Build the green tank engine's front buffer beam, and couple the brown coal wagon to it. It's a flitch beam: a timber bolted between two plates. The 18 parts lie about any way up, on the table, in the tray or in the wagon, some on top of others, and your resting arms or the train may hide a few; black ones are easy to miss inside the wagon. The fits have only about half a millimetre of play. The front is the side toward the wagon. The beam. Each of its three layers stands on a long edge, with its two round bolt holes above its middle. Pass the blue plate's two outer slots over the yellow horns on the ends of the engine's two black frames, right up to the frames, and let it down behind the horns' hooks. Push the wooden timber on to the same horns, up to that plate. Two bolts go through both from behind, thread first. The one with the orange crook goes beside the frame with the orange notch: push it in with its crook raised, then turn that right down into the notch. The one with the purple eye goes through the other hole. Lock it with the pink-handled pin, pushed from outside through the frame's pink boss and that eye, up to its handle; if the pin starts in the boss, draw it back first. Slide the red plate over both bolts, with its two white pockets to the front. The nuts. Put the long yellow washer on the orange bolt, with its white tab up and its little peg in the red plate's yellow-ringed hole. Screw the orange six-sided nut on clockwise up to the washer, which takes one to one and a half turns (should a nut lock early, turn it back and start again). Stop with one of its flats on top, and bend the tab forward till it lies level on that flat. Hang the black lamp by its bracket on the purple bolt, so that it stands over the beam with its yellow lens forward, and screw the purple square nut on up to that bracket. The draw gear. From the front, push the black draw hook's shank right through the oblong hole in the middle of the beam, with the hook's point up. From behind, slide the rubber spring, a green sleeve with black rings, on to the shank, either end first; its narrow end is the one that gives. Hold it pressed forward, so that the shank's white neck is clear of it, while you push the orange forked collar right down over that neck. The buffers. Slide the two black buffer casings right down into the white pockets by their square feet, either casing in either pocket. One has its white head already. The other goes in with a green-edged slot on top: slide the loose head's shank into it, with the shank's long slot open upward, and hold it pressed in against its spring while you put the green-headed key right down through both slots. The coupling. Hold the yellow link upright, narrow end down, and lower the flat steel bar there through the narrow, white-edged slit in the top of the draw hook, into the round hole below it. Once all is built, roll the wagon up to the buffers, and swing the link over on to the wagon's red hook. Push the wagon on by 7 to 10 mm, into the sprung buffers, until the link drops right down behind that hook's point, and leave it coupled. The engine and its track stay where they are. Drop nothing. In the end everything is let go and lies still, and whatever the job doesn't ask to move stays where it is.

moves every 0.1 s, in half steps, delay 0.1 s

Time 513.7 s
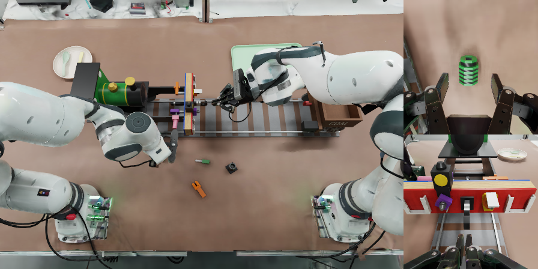C569 R510727374418557501499497600004e604602306 L453751323499600500492500400060e391593292

R504502502
hold
hold
hold
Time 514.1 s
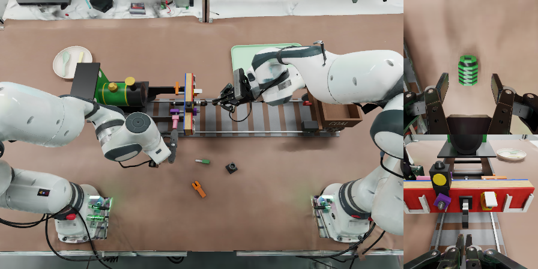C569 R510727375418557502500497600004e604602306 L453752323499600500492500400060e391593292

hold
L498506500
L498514500
L500522498
L504530494
L510536486492498496500
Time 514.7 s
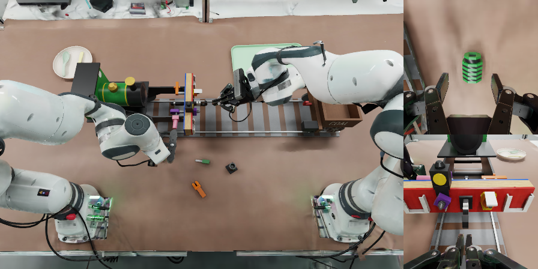C569 R510727375418557502500497600004e604602306 L451752325498600504492503400060e391593293

L514538482490498496500
L516538482490500498500
L516538484492500498500
L520528488494500498500
